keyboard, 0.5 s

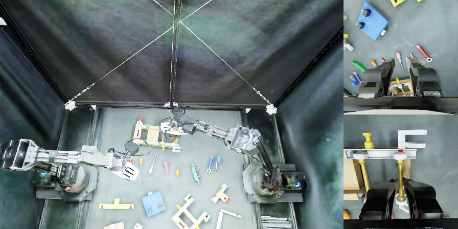R 51 1179 440, 0 100 0, 99 0 -11, 6. L -156 1050 211, 22 98 -1, -86 19 47, 21. Camera 1236, 3 90 44, 100 -3 0

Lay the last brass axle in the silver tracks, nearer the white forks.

R> r1 w1 z15
